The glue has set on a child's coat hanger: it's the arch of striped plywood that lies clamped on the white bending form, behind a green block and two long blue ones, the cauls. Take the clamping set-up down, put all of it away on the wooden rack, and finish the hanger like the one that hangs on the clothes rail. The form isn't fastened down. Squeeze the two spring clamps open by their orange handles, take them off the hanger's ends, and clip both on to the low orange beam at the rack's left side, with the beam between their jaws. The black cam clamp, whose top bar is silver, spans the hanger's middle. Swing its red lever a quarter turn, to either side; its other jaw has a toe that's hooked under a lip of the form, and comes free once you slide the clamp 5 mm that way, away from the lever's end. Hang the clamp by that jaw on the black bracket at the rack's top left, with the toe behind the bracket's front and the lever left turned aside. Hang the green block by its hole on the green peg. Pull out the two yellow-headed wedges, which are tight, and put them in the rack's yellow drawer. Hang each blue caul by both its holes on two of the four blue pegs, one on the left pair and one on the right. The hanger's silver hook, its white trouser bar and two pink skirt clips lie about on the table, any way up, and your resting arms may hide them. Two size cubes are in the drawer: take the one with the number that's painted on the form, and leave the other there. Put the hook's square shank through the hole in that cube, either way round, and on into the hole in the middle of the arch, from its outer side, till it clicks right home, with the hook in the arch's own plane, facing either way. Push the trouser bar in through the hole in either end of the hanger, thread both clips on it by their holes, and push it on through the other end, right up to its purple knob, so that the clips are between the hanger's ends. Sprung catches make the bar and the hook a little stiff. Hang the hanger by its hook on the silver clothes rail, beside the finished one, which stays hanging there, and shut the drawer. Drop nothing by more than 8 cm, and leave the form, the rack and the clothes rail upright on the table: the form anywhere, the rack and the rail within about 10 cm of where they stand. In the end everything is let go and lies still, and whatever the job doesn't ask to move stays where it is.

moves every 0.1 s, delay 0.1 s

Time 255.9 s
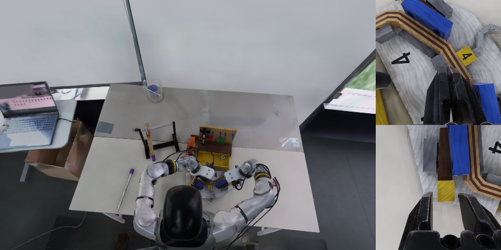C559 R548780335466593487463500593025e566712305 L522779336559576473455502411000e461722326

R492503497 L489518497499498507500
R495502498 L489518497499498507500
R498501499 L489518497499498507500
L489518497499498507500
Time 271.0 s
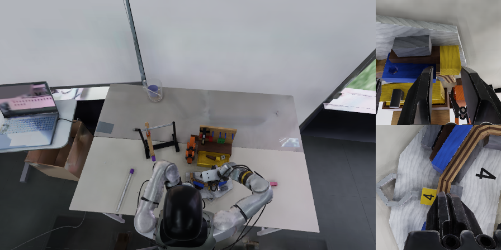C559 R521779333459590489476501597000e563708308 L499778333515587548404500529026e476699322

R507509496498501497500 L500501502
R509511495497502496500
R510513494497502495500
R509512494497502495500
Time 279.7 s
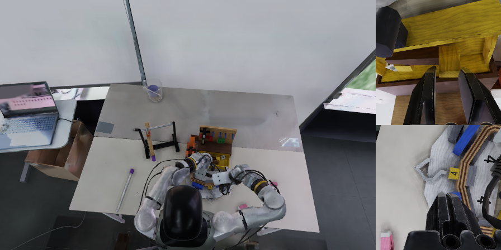C559 R531764326459591491477499597000e570700293 L522774367519586547407501537020e482710321

L500506502
L500508501
L500509501
L500506501
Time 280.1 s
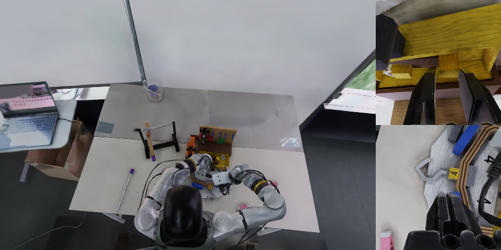C559 R531764326459591491477499597000e570700293 L522776367519586547407501537020e483713320

L500502501
hold
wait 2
R500501505501508502500 L500501500500500500514
R500503510501516504500 L500501500500500500509
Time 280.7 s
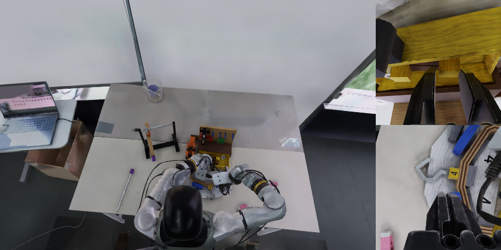C559 R531764326459591492478499598000e570700292 L522777367519586547407501537021e483714320

R500504514502522506500 L500501500500500500506
R501505514502523506500
R501505515502523506500
R501505515502523506500
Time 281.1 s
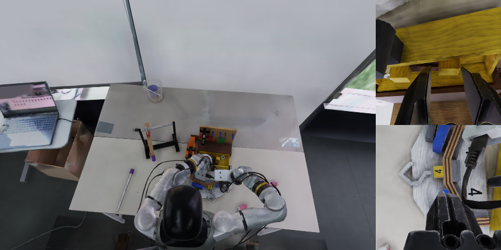C559 R532765332452588507505495600000e570700291 L522777367519586547407501537028e483713320

R501505515502523507500 L500489500
R501504514502523507500 L500477500
R501504514502522506500 L500467496
R501504513501521505500 L499463493
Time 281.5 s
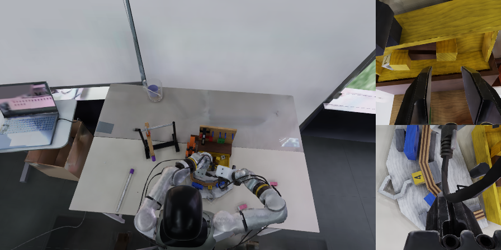C559 R532766337450584523532493594000e571701291 L522770369519585549407499537028e481708321

R501504509501515504500 L499474492e488479503
R501504509501515504500 L491481484497500499500e479476504
R500504510501517505500 L483481478
R499503508501514504500 L485484478
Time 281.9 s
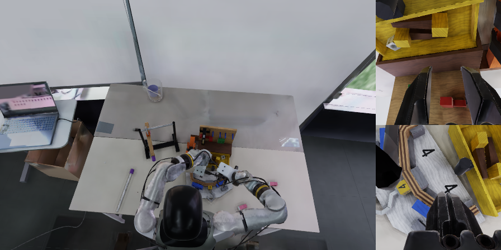C559 R533767342453581535551493586000e571701291 L517760366518586549407500536028e476699322

R500504508501513504500 L486497473498502500500
R501504508501513503500 L484504474
R500503508501513504500 L482503476
R500502506501510503500 L487503482
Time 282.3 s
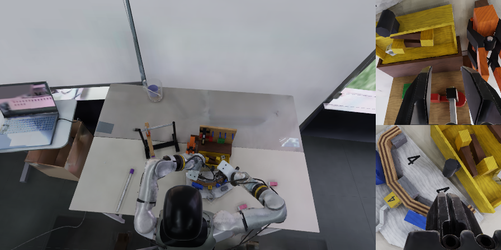C559 R534768345457578545566494575000e571702292 L509760358518586547407500536028e468692322

R499503508501513504500 L494501489
R500504511502517505500 L499499495
R500504512502519506500 L501498498
R501503512502518505500 L501498499
